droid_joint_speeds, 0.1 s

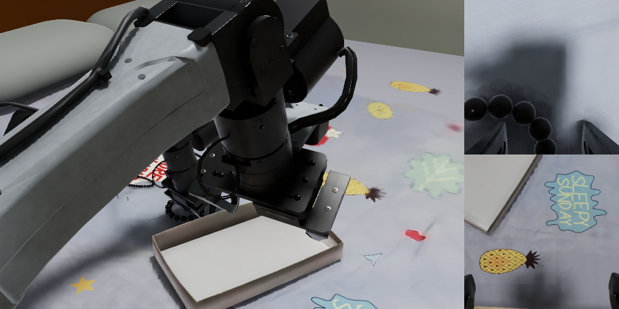R joints -12 77 97 -84 -7 -12, 274 -238 550, 45 3 -89, 3 -100 -2, 97. L joints -16 152 141 -63 0 -1, 552 45 273, 27 -7 -96, -26 -97 0, 53. Camera -104 -396 852, 76 42 -49, 49 -87 0

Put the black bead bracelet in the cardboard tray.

[0.00, 0.00, 0.00, 0.00, 0.00, 0.00, 0.00, 0.00, 0.01, -0.07, 0.08, 0.00, 0.00, 0.46]
